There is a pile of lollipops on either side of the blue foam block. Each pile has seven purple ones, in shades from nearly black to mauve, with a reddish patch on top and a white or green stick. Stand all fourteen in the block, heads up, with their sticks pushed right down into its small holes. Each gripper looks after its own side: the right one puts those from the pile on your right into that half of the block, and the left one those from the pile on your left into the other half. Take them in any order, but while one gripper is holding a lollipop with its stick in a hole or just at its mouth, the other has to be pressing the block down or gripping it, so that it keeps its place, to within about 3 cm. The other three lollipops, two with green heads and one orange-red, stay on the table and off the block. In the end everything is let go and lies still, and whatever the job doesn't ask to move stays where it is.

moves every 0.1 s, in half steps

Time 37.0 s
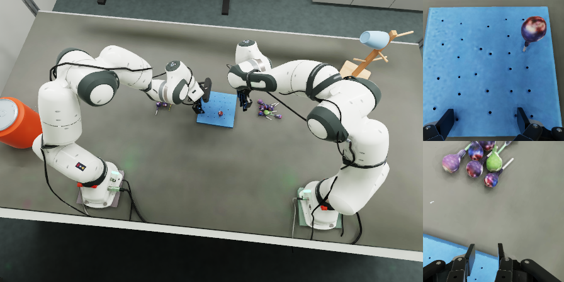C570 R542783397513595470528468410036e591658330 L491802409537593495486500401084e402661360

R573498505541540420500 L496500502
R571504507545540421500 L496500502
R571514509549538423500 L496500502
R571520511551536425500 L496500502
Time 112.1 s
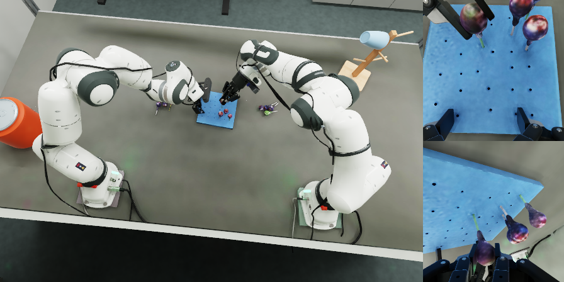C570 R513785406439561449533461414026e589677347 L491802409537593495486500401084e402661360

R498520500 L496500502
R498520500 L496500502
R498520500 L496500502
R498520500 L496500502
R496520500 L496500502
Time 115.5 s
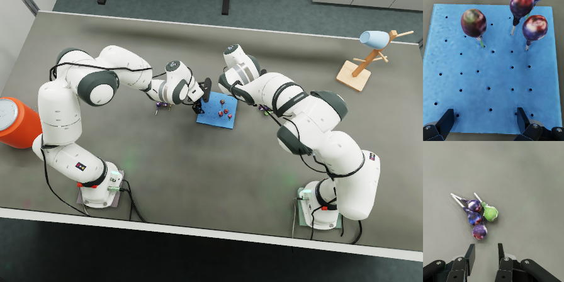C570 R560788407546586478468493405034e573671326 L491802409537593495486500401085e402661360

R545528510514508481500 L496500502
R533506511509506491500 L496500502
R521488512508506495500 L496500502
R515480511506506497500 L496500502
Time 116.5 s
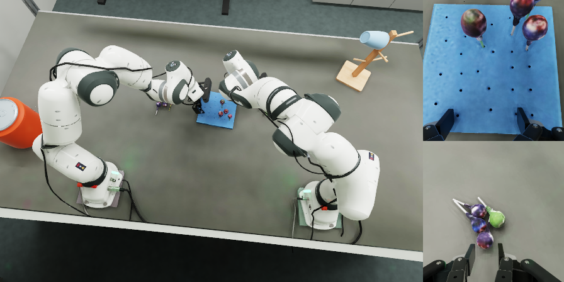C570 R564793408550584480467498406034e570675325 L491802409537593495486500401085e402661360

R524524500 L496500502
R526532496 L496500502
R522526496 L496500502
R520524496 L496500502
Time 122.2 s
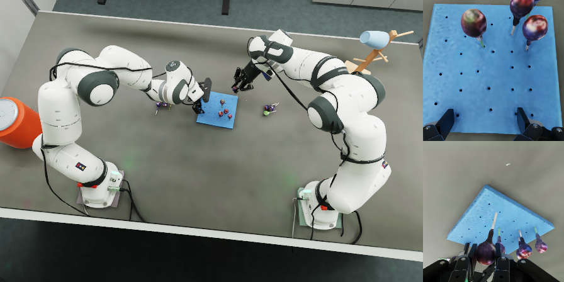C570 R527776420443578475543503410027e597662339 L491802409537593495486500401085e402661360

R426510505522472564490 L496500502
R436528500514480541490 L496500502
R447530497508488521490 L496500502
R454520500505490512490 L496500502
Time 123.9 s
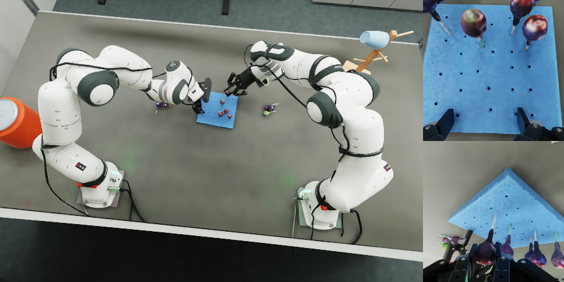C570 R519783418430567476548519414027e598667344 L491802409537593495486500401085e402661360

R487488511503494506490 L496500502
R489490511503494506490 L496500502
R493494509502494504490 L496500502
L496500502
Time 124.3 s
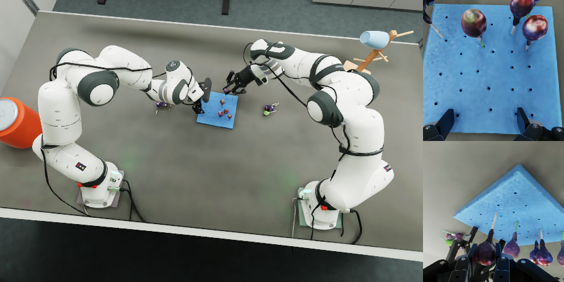C570 R517781420428566476548521415027e599667345 L491802409537593495486500401085e402661360

L496500502
R501500494 L496500502
R501500494 L496500502
R502500496 L496500502
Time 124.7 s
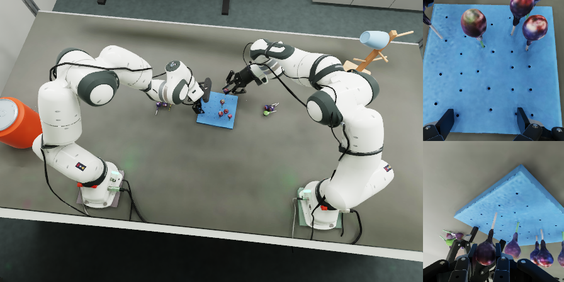C570 R517781420428565476548522415027e599668345 L491802409537593495486500401085e402661360

R502500496 L496500502
R502500496 L496500502
R502500496 L496500502
R504500496 L496500502
R506502497 L496500502
R506504499 L496500502
R506504499 L496500502
R504506500 L496500502
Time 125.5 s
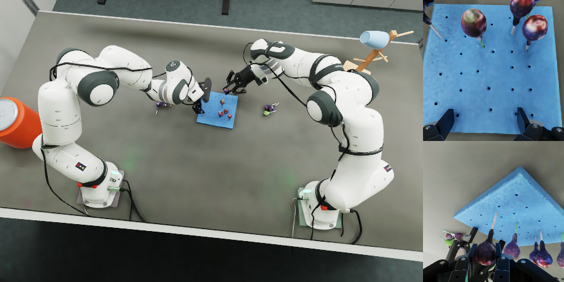C570 R517782421428565475549522415027e599668346 L491802409537593495486500401085e402661360

R504506498 L496500502
R502506498 L496500502
R502506498 L496500502
R502506498 L496500502
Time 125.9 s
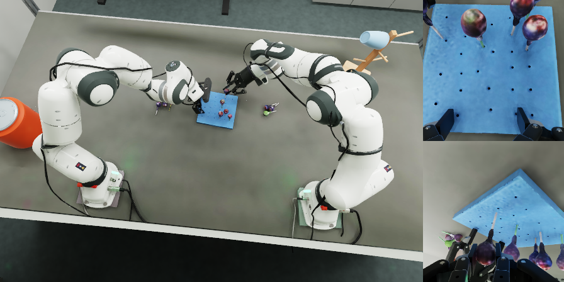C570 R518782421428565475549522415027e599668346 L491802409537593495486500401085e402661360

R502506498 L496500502
R502506498 L496500502
R502504498 L496500502
R500504498 L496500502
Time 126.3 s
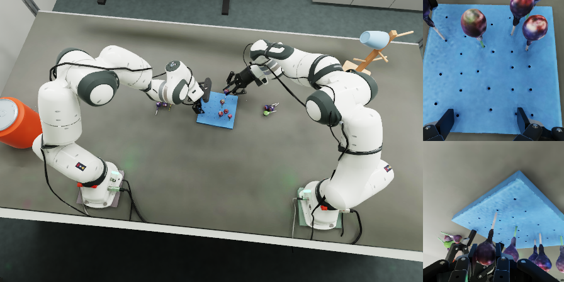C570 R518783420429565475549521416027e599669346 L491802409537593495486500401085e402661360

R500504500 L496500502
R500506500 L496500502
R500506500 L496500502
R500506500 L496500502
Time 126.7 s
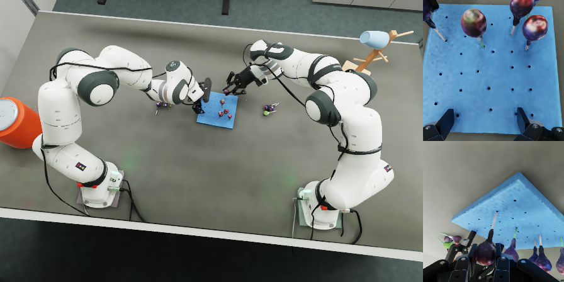C570 R518784420429565475549521416027e599669347 L491802409537593495486500401085e402661360

R500508498 L496500502
R500508500 L496500502
R500506500 L496500502
L496500502
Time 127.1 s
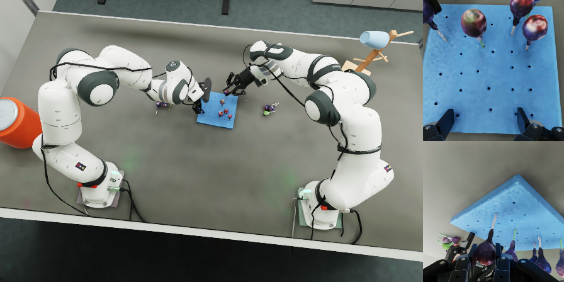C570 R518785420429565475550521416027e598670347 L491802409537593495486500401085e402661360

L496500502
L496500502
L496500502
L496500502
L496500502
L496500502
R500504498 L496500502
R498508498 L496500502
R498514498 L496500502
R498518498 L496500502
R498518500 L496500502
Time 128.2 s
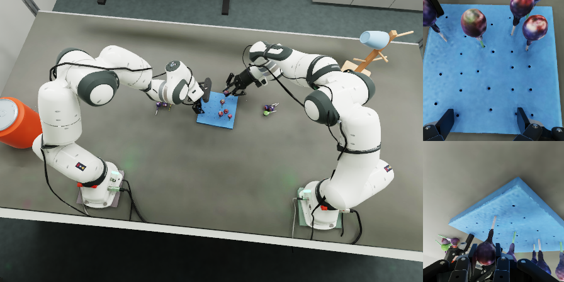C570 R518787420429565474550521416027e598671348 L491802409537593495486500401085e402661360

R498518500 L496500502
R498512500 L496500502
R498508500 L496500502
R498506500 L496500502
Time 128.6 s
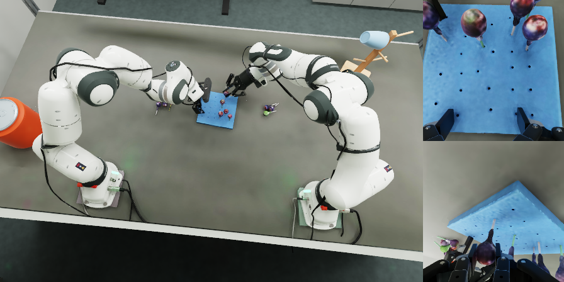C570 R518788420429565474550521416027e598671348 L491802409537593495486500401085e402661360

R498506500 L496500502
R498506500 L496500502
R498506500 L496500502
R498506500 L496500502
R498506500 L496500502
R498506500 L496500502
R498506500 L496500502
R498502500500502500514 L496500502
R498500500500502500507 L496500502
R513482505500502500507 L496500502
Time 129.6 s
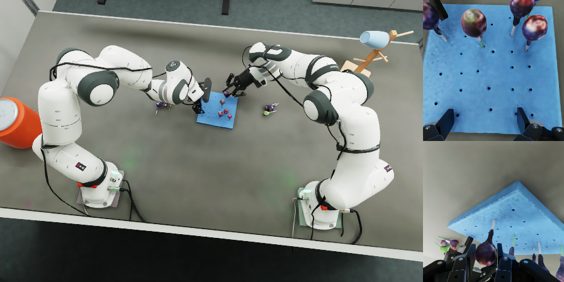C570 R518788420429565474550521416034e598671348 L491802409537593495486500401085e402661360

R527464510 L496500502
R557440511499504488500 L496500502
R583420508498506476500 L496500502
R610420490493512446500 L496500502
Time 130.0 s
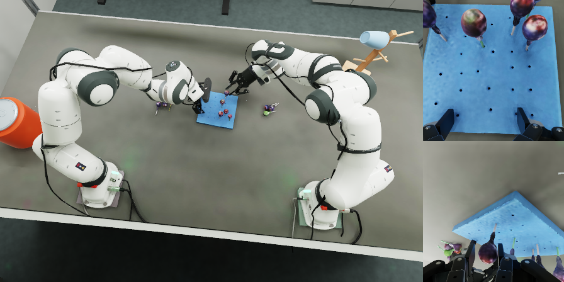C570 R524786424432570476549519415034e599669347 L491802409537593495486500401085e402661360

R621424467491518425500 L496500502
R623440444491526408500 L496500502
R617454437497530402500 L496500502
R617474437503534401500 L496500502
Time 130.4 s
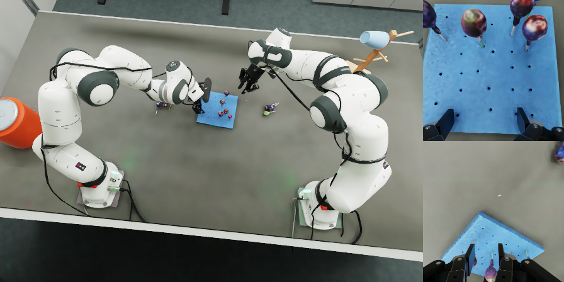C570 R540780420467592478543494410034e597660337 L491802409537593495486500401085e402661360

R621490440507536403500 L496500502
R628508448513538404500 L496500502
R632516454517538406500 L496500502
R633524457522538410500 L496500502
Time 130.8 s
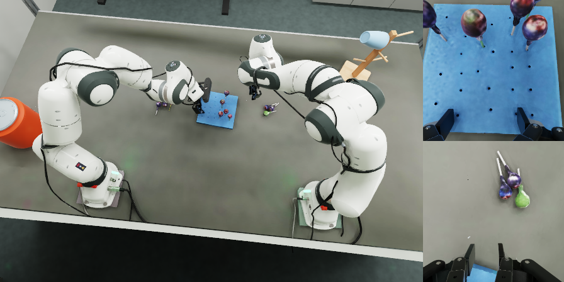C570 R555783413511598485522483404034e590657327 L491802409537593495486500401085e402661360

R631530460524536411500 L496500502
R610536472518528432500 L496500502
R589540484514520453500 L496500502
R564522498510512473500 L496500502
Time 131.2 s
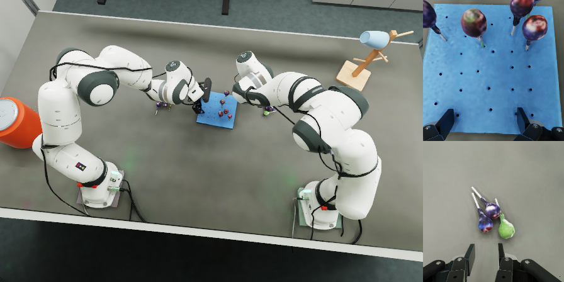C570 R567792407539591489506486401034e582661324 L491802409537593495486500401085e402661360

R551498505506508483500e500500500 L496500502
R537478511507506489500 L496500502
R527468510507506493500 L496500502
R521468506506506495500 L496500502
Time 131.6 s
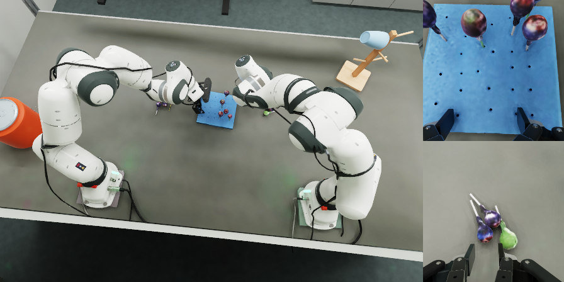C570 R570795407543590490505487401034e580663325 L491802409537593495486500401085e402661360

R519468506506506497500 L496500502
R519468506506506497500 L496500502
R519468506506506497500 L496500502
R525482506506504497500 L496500502
R529496507506504497500 L496500502
R535508507504504496500 L496500502
R537516505504504496500 L496500502
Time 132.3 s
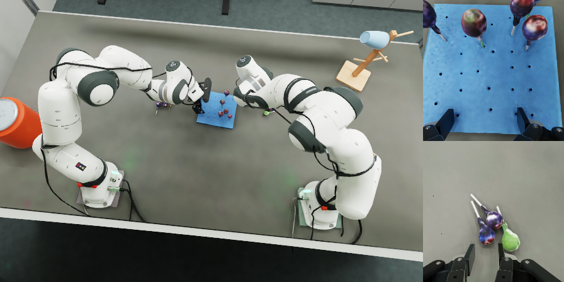C570 R571796408543590490504487401034e580664325 L491802409537593495486500401085e402661360

R532512503504504496500 L496500502
R530510501504504498500 L496500502
R526506500 L496500502
R524500500 L496500502
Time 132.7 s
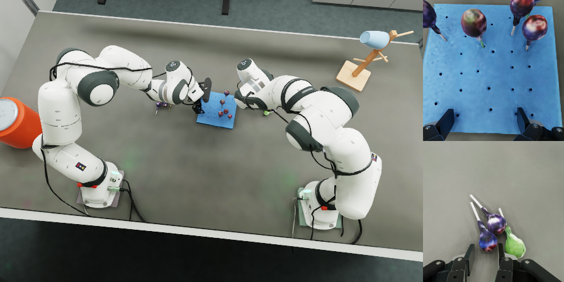C570 R573801408544589491504488401034e579666327 L491802409537593495486500401085e402661360

R524498500 L496500502
R522498500 L496500502
R522496498 L496500502
R522500498 L496500502
R524504498 L496500502
R524504498 L496500502
R524504498 L496500502
R524504498 L496500502
R524504498 L496500502
R524504498 L496500502
R524504498 L496500502
R524504498 L496500502
R524504498 L496500502
R524498498 L496500502
R524492498 L496500502
R528492497 L496500502
R534492497 L496500502
R538492498 L496500502
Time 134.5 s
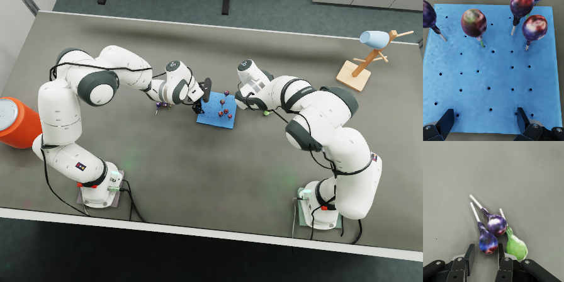C570 R574802408544589491504488401034e579666327 L491802409537593495486500401085e402661360

R542492496 L496500502
R540494496 L496500502
R538496494 L496500502
R535496493 L496500502
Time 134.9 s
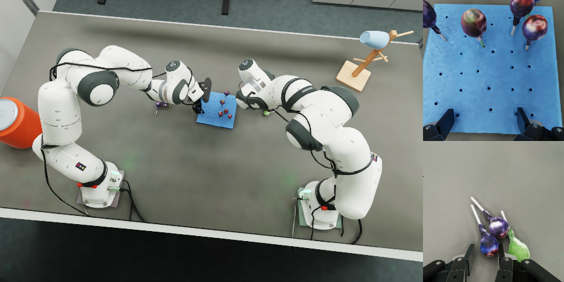C570 R574802409543590491504488401034e579666327 L491802409537593495486500401085e402661360

R533496491 L496500502
R533496491 L496500502
R533496491 L496500502
R533496491 L496500502
R533496491 L496500502
R533496491 L496500502
R533496491 L496500502
R533496491502502498465 L496500502
R533496491502502498465 L496500502
R533496491502502498466 L496500502
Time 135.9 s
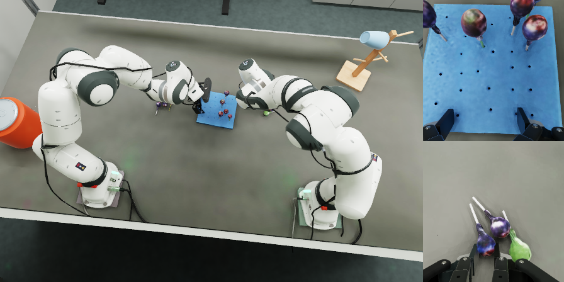C570 R574802409543590492504489401024e579666327 L491802409537593495486500401085e402661360

R535494489500504496476e512486495 L496500502
R535494489500504496476 L496500502
R535494489500504496476 L496500502
R535494489 L496500502
R535494489 L496500502
R535494489 L496500502
R535494489 L496500502
R535494489 L496500502
R535494489 L496500502
R535494489 L496500502
R535494489 L496500502
R535494489 L496500502
R535494489 L496500502
R535494489 L496500502
R535494489 L496500502
R533474489 L496500502
R531456489 L496500502
R521428488498504502490 L496500502
R509400489499506510490 L496500502
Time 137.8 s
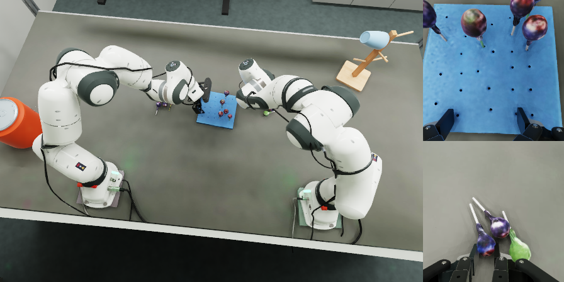C570 R574800410543590492504489401024e580665327 L491802409537593495486500401085e402661360

R479380486495510535490 L496500502
R452368480491516557490 L496500502
R431374472485520578490 L496500502
R419384467480522588490 L496500502
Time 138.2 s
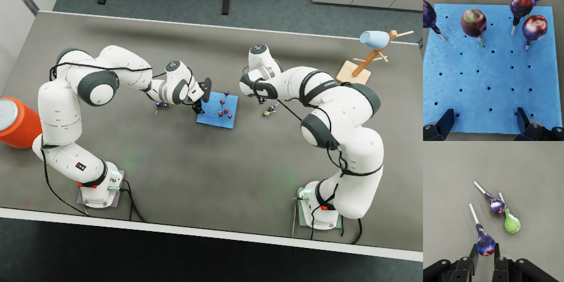C570 R564787410516598486501486401024e589657325 L491802409537593495486500401085e402661360

R412400466478522592490 L496500502
R411414468478522592490 L496500502
R409430468478522590490 L496500502
R407442469476520589490 L496500502
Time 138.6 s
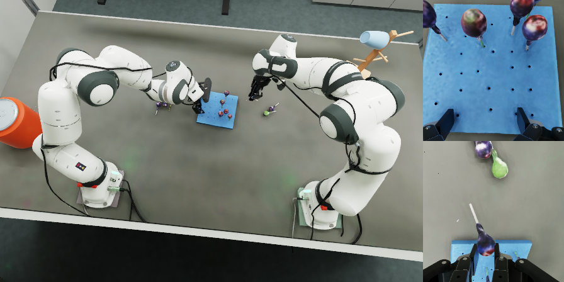C570 R548777409467592478499476403024e600652327 L491802409537593495486500401085e402661360

R403450469474520587490 L496500502
R401456471472518589490 L496500502
R401470477472516583490 L496500502
R404486481473512579490 L496500502
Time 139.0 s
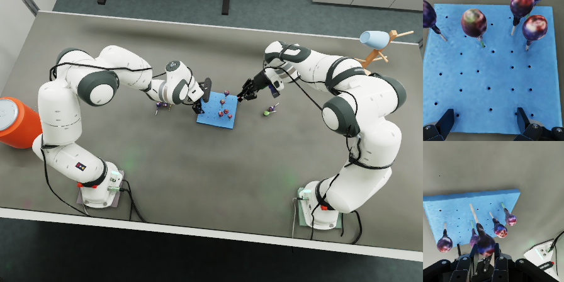C570 R532773405428564472504464407024e603654333 L491802409537593495486500401085e402661360

R422506485481508554490 L496500502
R439520490487504533490 L496500502
R457516496494500517490 L496500502
R470504499497498508490 L496500502
